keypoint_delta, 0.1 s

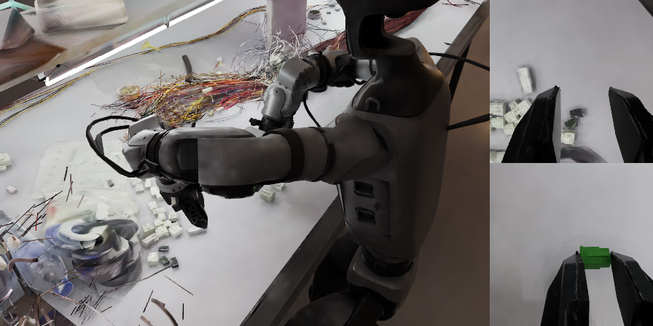R 16 608 690, -31 83 -46, -79 3 61, 20. L -70 545 540, 34 94 7, 20 0 -98, 33. Camera 656, 0 63 78, 100 0 0

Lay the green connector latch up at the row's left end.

R500527473469448455477446442 L500500500499500504500500495
